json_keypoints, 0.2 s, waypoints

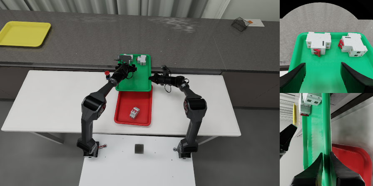R 470 -84 119, 38 81 -44, 0 -47 -88, 11. L 546 85 171, 81 -7 -58, -7 -100 2, 67. Camera -140 9 1001, 48 -1 -87, 1 -100 2
{"right": {"points": [424.3, -181.7, 171.6, 470.3, -76.9, 132.4, 470.2, -91.5, 105.4]}, "left": {"points": [448.0, 93.1, 240.2, 542.5, 41.5, 171.7, 548.5, 128.3, 169.9]}}

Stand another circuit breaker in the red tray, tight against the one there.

{"right": {"points": [425.4, -184.2, 170.9, 471.6, -81.9, 127.2, 471.5, -91.3, 109.6]}, "left": {"points": [466.6, 96.1, 231.6, 565.5, 46.8, 167.3, 570.0, 134.4, 167.0]}}
